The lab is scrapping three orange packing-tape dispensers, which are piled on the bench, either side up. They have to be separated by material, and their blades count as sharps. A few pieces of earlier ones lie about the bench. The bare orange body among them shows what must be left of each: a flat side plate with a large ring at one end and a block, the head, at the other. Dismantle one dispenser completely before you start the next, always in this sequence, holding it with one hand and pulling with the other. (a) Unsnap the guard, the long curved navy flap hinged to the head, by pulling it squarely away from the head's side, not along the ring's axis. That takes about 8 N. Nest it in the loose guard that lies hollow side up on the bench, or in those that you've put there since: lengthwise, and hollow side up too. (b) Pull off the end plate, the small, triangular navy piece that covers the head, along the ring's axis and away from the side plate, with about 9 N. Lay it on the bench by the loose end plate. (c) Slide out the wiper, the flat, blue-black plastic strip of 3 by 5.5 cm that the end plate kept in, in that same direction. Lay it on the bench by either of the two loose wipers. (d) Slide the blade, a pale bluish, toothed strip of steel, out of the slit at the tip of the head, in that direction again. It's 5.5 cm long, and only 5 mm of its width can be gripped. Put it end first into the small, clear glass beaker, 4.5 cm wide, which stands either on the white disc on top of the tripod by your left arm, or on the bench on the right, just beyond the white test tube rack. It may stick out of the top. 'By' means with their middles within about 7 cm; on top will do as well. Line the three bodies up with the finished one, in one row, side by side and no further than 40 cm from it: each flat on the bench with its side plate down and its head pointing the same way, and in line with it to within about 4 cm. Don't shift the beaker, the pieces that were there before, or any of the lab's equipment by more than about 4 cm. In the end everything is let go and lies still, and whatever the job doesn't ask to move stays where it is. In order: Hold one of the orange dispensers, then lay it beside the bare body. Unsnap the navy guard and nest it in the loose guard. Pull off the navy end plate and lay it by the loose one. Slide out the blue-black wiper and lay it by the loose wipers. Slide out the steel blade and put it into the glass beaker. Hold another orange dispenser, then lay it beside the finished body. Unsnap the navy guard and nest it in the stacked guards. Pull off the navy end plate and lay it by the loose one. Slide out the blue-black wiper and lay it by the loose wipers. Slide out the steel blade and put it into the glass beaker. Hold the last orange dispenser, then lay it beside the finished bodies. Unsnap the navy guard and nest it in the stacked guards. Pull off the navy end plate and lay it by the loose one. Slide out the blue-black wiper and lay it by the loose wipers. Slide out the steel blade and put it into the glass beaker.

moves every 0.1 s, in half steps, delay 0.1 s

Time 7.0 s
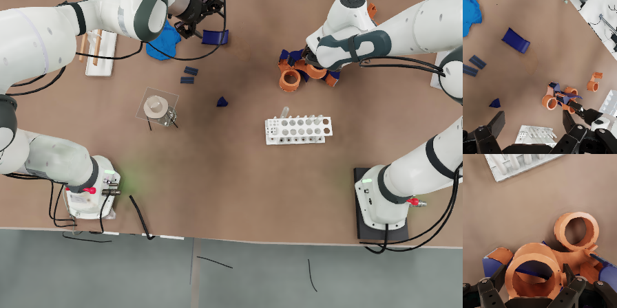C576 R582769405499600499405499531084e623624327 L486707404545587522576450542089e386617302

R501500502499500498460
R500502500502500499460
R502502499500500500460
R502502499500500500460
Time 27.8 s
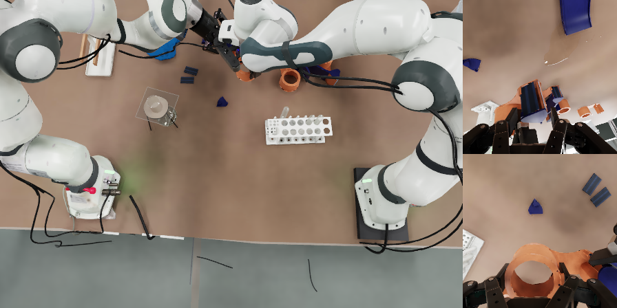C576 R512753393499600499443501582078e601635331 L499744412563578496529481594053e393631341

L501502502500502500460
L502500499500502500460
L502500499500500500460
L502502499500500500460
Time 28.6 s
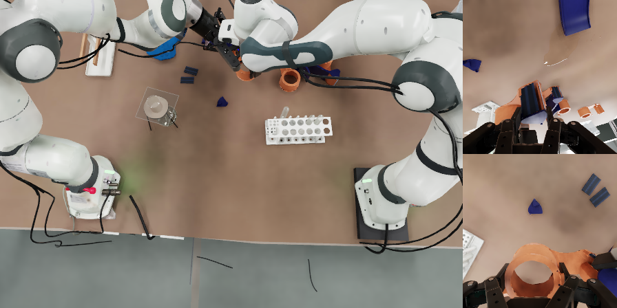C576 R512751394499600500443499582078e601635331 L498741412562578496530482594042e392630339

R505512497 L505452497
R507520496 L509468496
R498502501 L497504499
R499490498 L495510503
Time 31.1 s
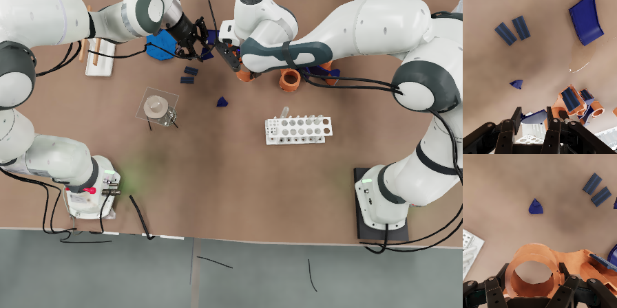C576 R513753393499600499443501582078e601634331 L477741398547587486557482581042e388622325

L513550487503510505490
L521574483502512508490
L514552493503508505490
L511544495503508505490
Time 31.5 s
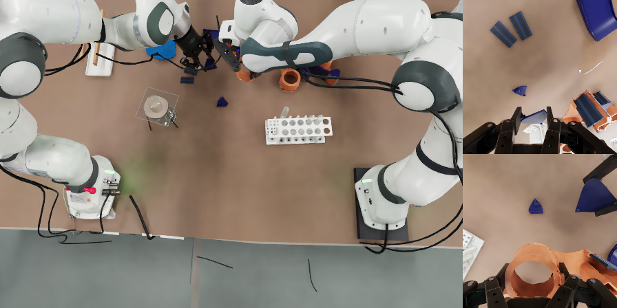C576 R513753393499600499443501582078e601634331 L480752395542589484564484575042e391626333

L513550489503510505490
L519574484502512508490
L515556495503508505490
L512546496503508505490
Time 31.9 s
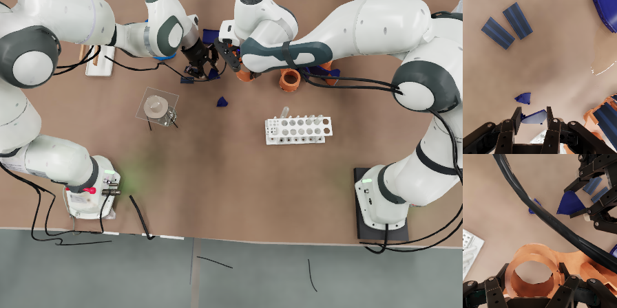C576 R513753393499600499443501582078e601634331 L483764392537591482569485570042e394630339

L511552490503510505490
L517570485501512506490
L515554495500508504490
L507538501
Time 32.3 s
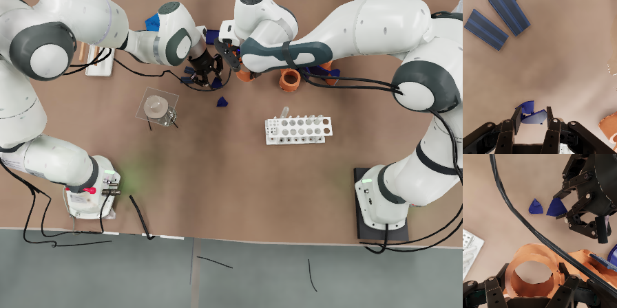C576 R513753393499600499443501582078e601634331 L485775389533592480575488565042e398636346

L503532501501502502490
L504540498
L505534502
L504524504503502501490
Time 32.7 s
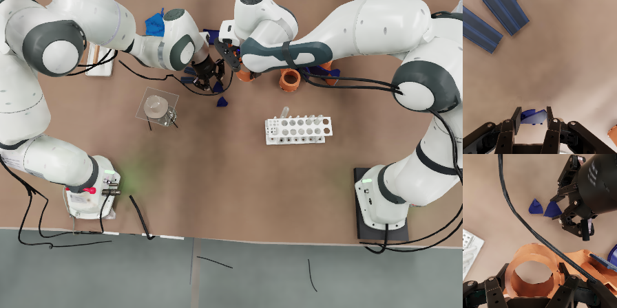C576 R513753393499600499443501582078e601634331 L485781388532592479575488564042e400639349

L502518504
L503518501
L501518502
L504518503
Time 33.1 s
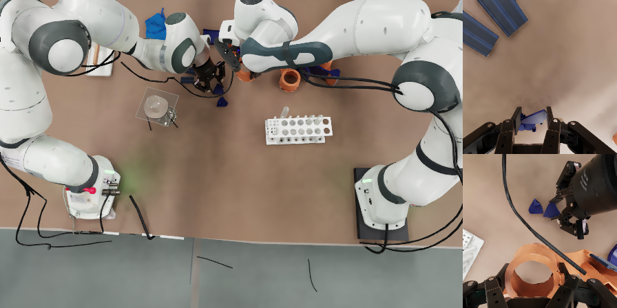C576 R513753393499600499443501582078e601634331 L486785388532593480576488564042e401641350

L504518503501502502490
L504512503
L502506504
L499506503
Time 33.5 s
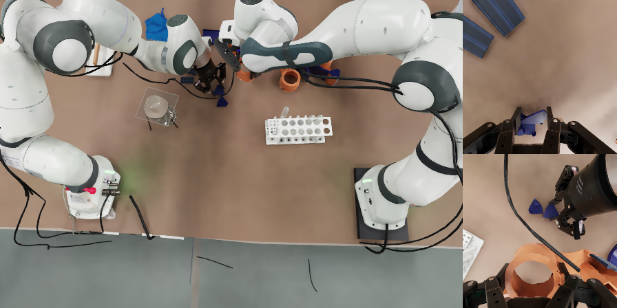C576 R513753393499600499443501582078e601634331 L486786388531593480577488563042e402642351

L499506503501500502514
L499504503501500502511
L498504501500500500511
L500502500500500500506
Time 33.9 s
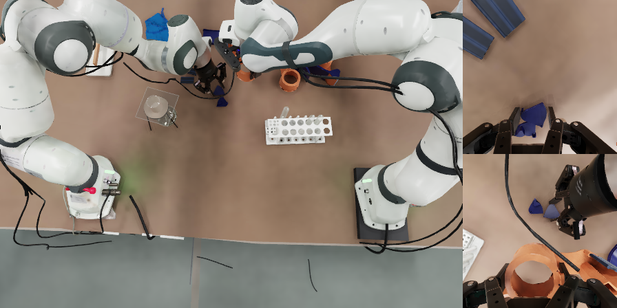C576 R513753393499600499443501582078e601634331 L486787388531593480577488563053e402642351

hold
hold
hold
hold
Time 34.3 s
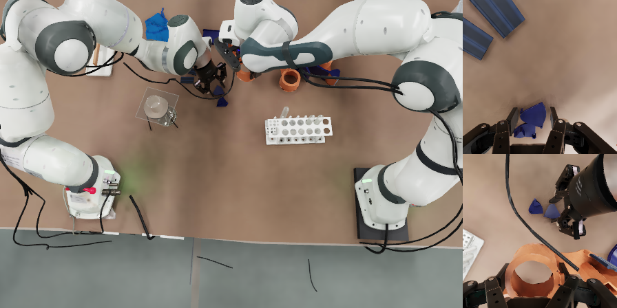C576 R513753393499600499443501582078e601634331 L486786389531593480577488563053e401640349

hold
L498464501
L498430501
L487394509496506502462
L476388514496514504462
L469390524494518505465
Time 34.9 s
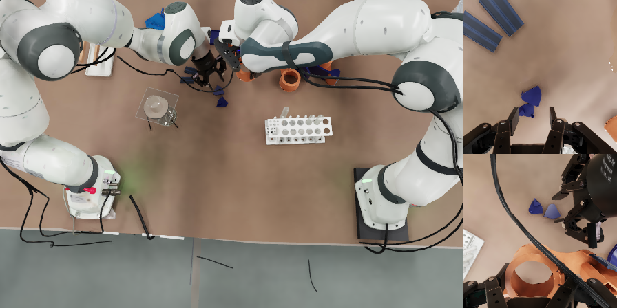C576 R513753393499600499443501582078e601634331 L484768390529593478580490559041e398634343

L470392526496518504474
L471392523495518503483
L469392524493518504493
L472390525493518504500
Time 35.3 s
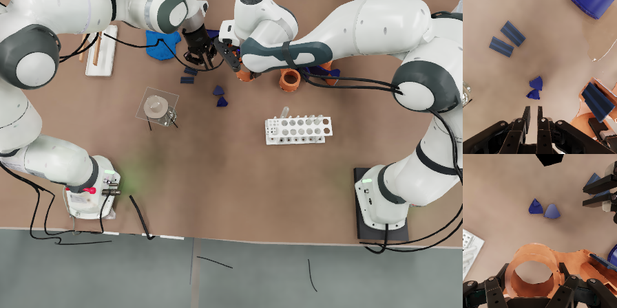C576 R513753393499600499443501582078e601634331 L477742396522593470588494547015e392628336

L473390527494518505500
L483404542493520504500
L493416557493520504500
L525468559492516502500
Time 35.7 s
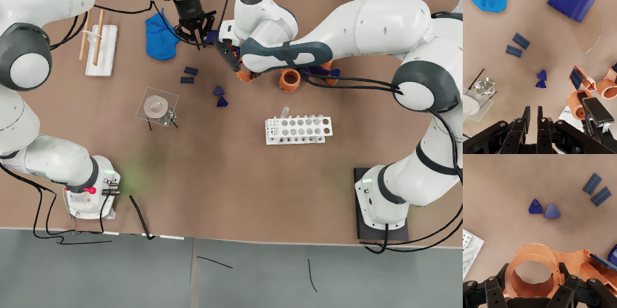C576 R513753393499600499443501582078e601634331 L474723405516592464593498536015e393631340

L549508545495512503500
L566530534496512502500
L561528519496512502500
L555526507495512503500
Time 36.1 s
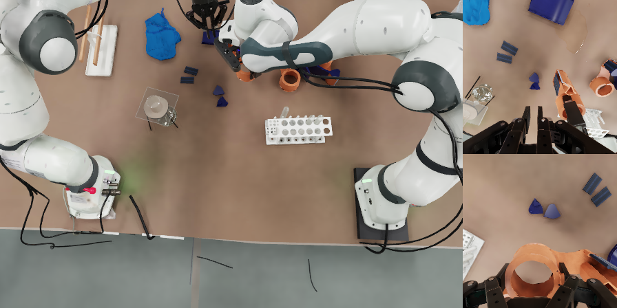C576 R513753393499600499443501582078e601634331 L485727411513591460596499528015e399640350

L557534494495510503500
L546526498496506502500
L520526504
L503530505
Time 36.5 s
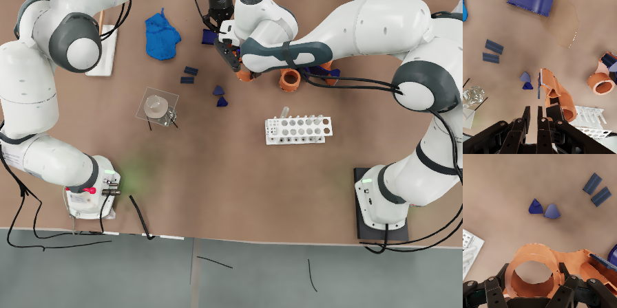C576 R513753393499600499443501582078e601634331 L494733410510590457597501524015e406649356

L504536500
L506534499500502500500
L503522501
L502516504
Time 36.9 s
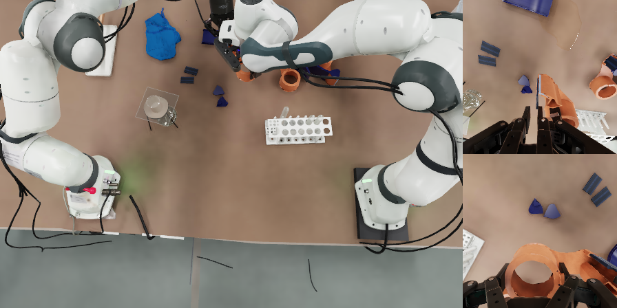C576 R513753393499600499443501582078e601634331 L494739410509590457597501523015e406651357

L504516503
L503518501
L503518501
L503518501
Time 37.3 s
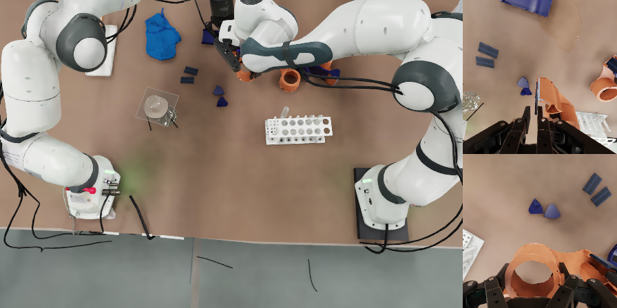C576 R513753393499600499443501582078e601634331 L495742410509590457597501523015e407652358

L503512501
L503506501
R496498502 L503502501
R496498502 L503502501
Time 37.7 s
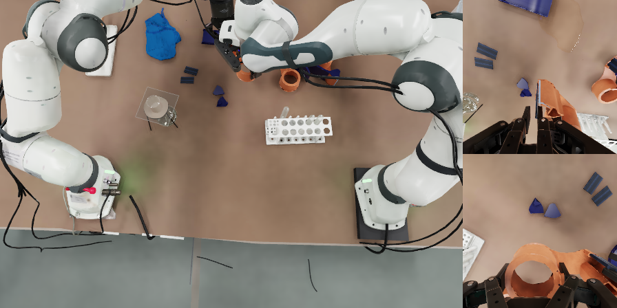C576 R513753393500600499443501582078e601634331 L495744410509590457597501523015e407653358

L503502501
L503502501
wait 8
L503502501500502500485
L503502501500502500485
L502502499500500500488
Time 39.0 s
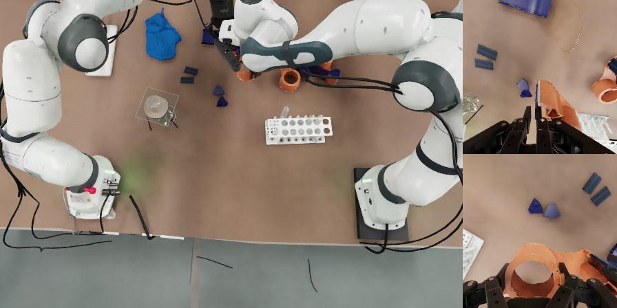C576 R512753393499600499443501582078e601635331 L495744410509590457598501522004e407653358

R504502500 L500502500
L500490500
L500478500
L499462498
R504504498 L501450497
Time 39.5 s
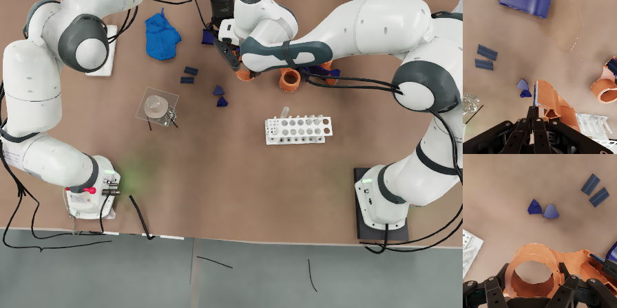C576 R512752394499600499443500582078e601634331 L496740410509590458597501523003e407652357

R504506498 L498434496
L496424497
L493448499
L493482499
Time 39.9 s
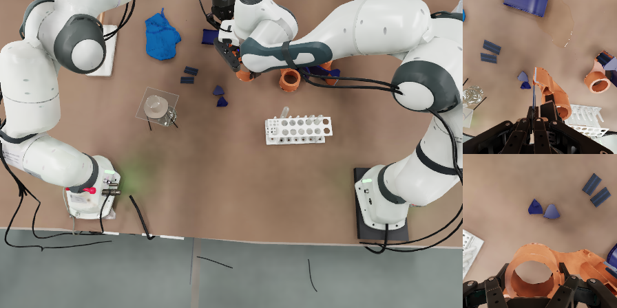C576 R512753393499600499443501582078e601635331 L496728410509590458597500523003e407650356

L494508496
L495502498
L495492498
L495496498
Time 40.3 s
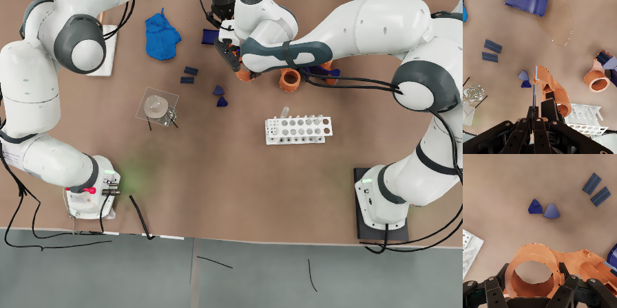C576 R513753394499600499443501582078e601635331 L496728410509590457597501523003e407650356

hold
hold
hold
hold
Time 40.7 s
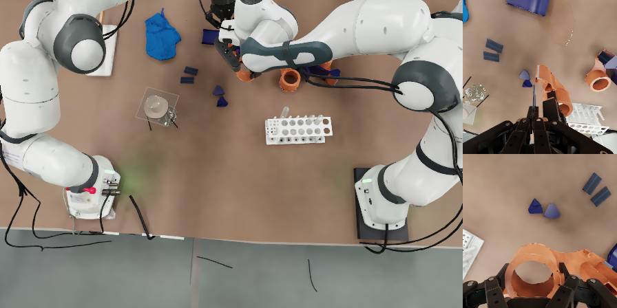C576 R513753394499600499443501582078e601635331 L495728410509590457597502523003e406649355

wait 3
L479492490494492505497
L461484479490486512497
L442484468486480516497
L438490464485478519497
L457500472488486512497
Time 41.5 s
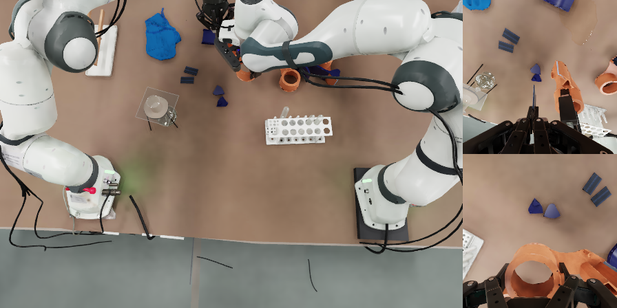C576 R513753394499600499443501582078e601635331 L484726404505586449592516535003e403646354

L463516478488486512497
L457530472486482518497
L463530476487486515497
L472536485489486514497
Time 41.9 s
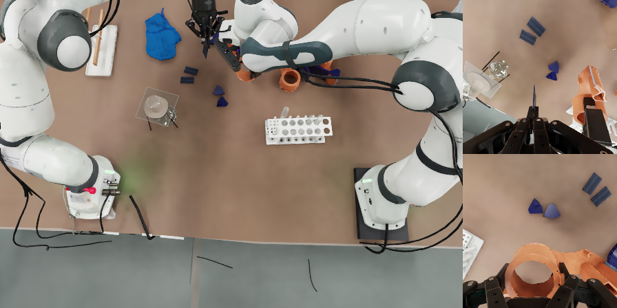C576 R513753393499600499443501582078e601635331 L476731399501582442586529543003e401645354

L477546485489482519497
L480546486489486514497
L484548490489486514497
L482548491488482521497
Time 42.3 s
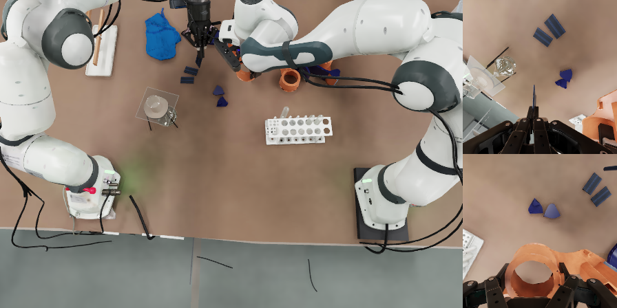C576 R513753393499600499443501582078e601635331 L471741397498577436575543549003e401648357

L487546491490488516497
L490552494490488516497
L485550492490484521497
L486544494490488516497
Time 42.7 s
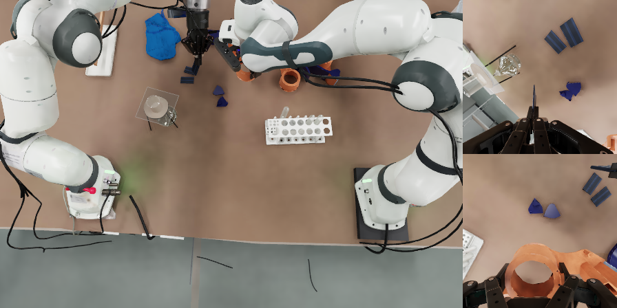C576 R513753393499600499443501582078e601635331 L468750395495572431565555552003e403653360

L488552495491488518497
L484550495490486525497
L487544491491490518497
L488554495491488518497
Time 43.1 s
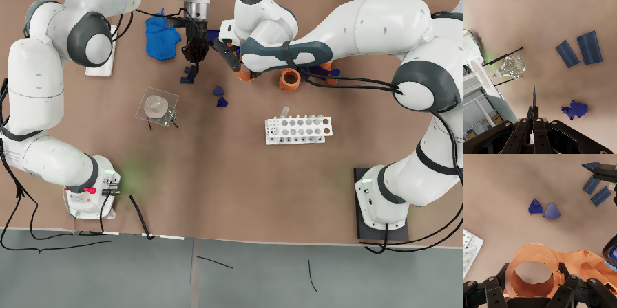C576 R513753393499600499443501582078e601635331 L465761393491565425552567552003e405660364

L487546495493486521497
L488544495491490518497
L497542495495496509497
L498530501498498505497
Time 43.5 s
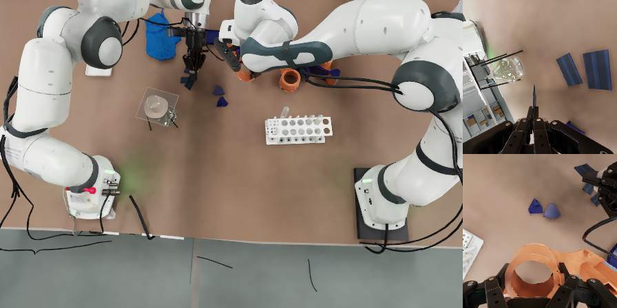C576 R513753393499600499443501582078e601635331 L463771391490560421540575552003e407668367

L498526501
L498528501
L498524501499500503497
L498516501
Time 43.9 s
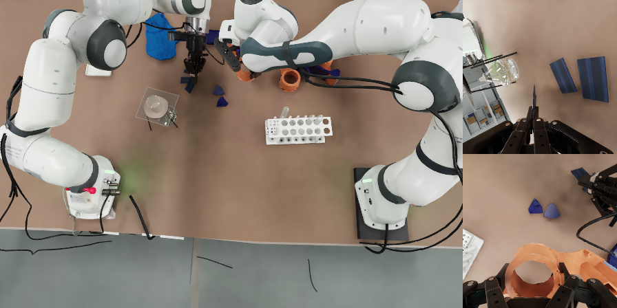C576 R513753393499600499443501582078e601635331 L462776391489560421538576552003e408671368

L498514501
L498514501
L499516503501498502497
L498514501
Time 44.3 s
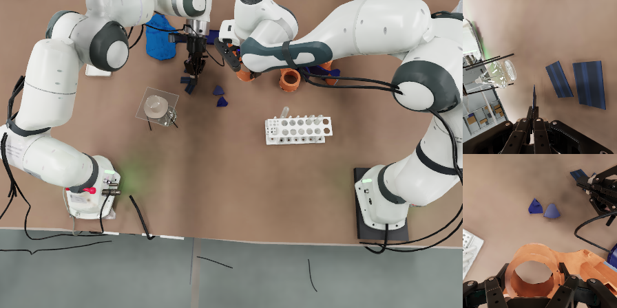C576 R513753393499600499443501582078e601635331 L462778391489559420538577552003e409673368

L500508500
hold
L501500502500500500514
L500502500500500500511
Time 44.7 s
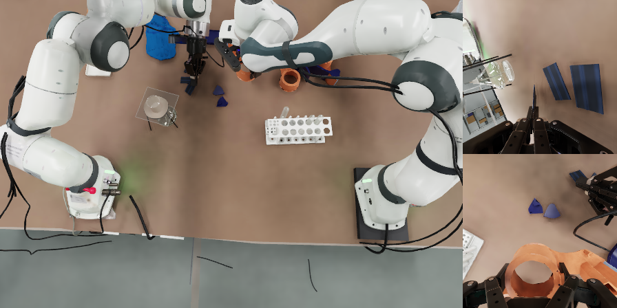C576 R513753393499600499443501582078e601635331 L462779391489559420537577552004e409674368

L500502500500500500510
hold
hold
hold
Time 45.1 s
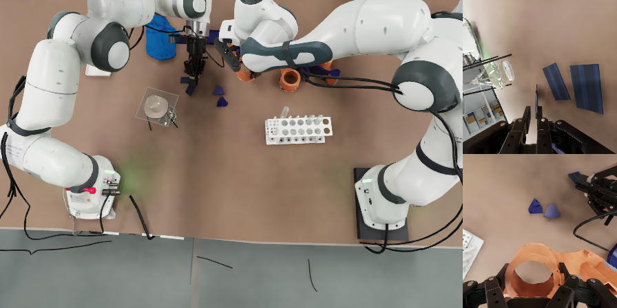C576 R513753393499600499443501582078e601635331 L462779391489559420537577552014e409675368

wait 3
L516480519
L532458538
L536446545508494498494
L530454539518488496494
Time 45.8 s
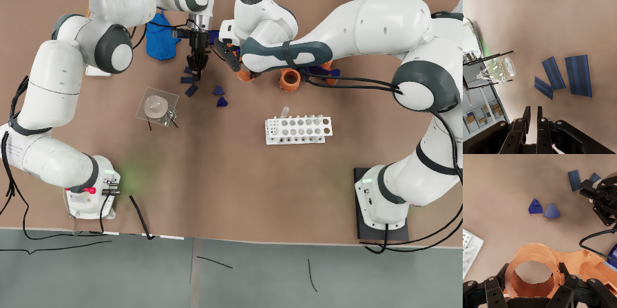C576 R513753393499600499443501582078e601635331 L468772399492563423537574557010e409672367

L517464525525482492495
L511466517529482490500
L511472513530480488500
L512474514530480488500
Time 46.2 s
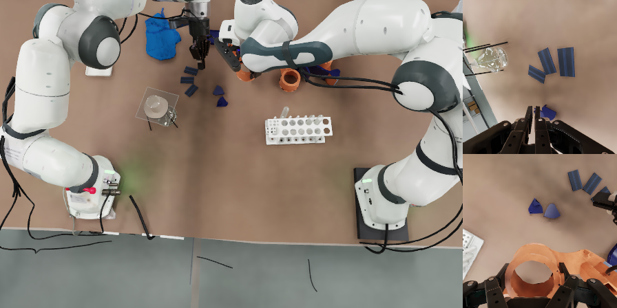C576 R513753393499600499443501582078e601635331 L472765404507578438533557575008e405657361

L511472517528480489500
L511472517528480489500
L514472515527478487500
L512472514529478486500
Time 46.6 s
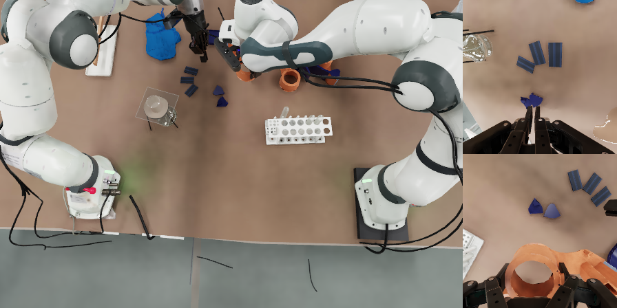C576 R513753393499600499443501582078e601635331 L475759409521587455526540588008e400644353

L512470514527480487500
L512470514527480487500
L515472517527480487500
L515472517529478486500
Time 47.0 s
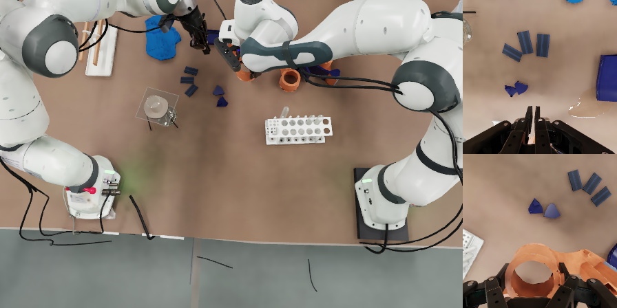C576 R513753393499600499443501582078e601635331 L478752414537591480512516598008e396633342

L521474512528480484500
L523476511528480484500
L529484506516488492500
L531490500505496497500
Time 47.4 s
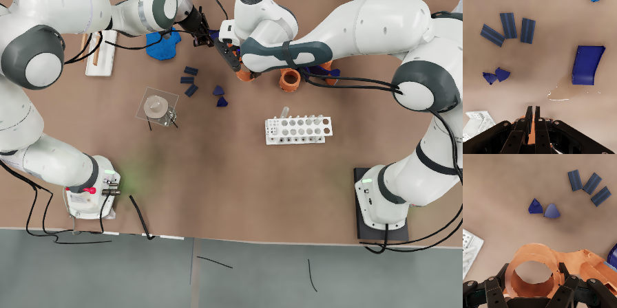C576 R513753393499600499443501582078e601635331 L483747416545589499502500600008e395629336

L530490503
L521494505
L516496501
L516496501
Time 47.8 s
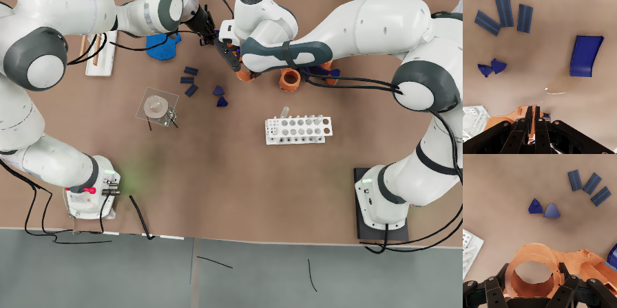C576 R513753393499600499443501582078e601635331 L488745417546589499502501600008e396629336

L512498501
L513498500501500502500
L513496500
L512498501502498499500
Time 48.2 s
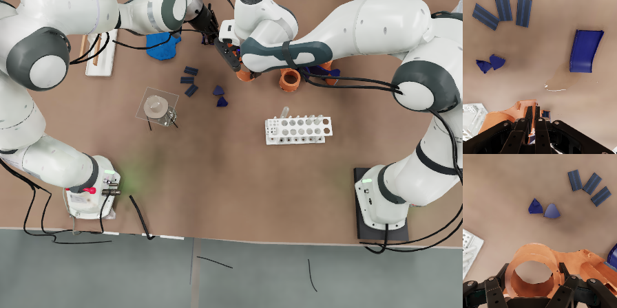C576 R513753393499600499443501582078e601635331 L491744417546589499502500600008e397630337

L504500503
hold
hold
hold
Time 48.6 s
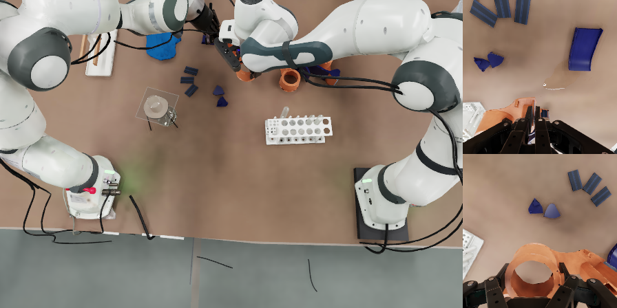C576 R513753393499600499443501582078e601635331 L492745417546589500501500600008e398630337

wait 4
L506502499
L511504499
L513504500
L513502503
L513500503
L513502503
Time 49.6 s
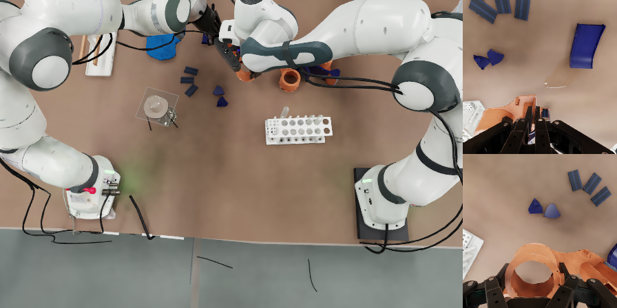C576 R513753393499600499443501582078e601635331 L494745417546589500501500600008e398630337

L508502503499500503493
L504502503499500503493
L500500504500500500495
hold
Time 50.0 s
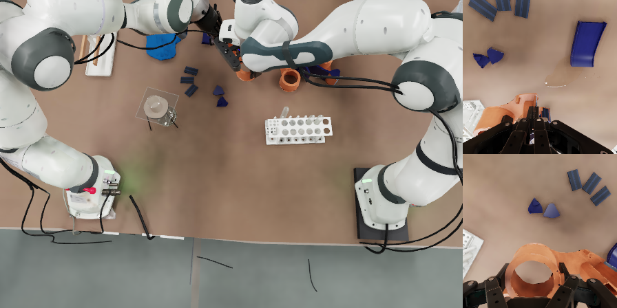C576 R513753394499600499443501582078e601635331 L495745417546589499501500600004e399631338

hold
hold
hold
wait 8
L499500503501500502514
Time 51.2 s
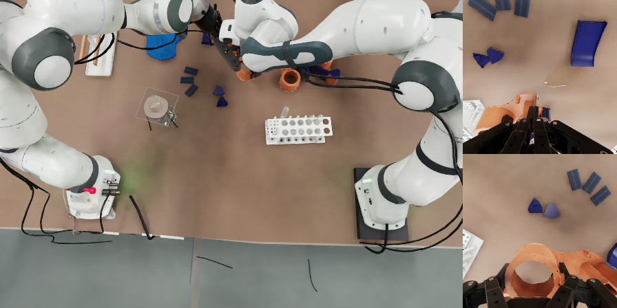C576 R513753394499600499443501582078e601635331 L495745417546589499501500600003e399631338

hold
hold
L501500497500500500493
L496500497500500500489
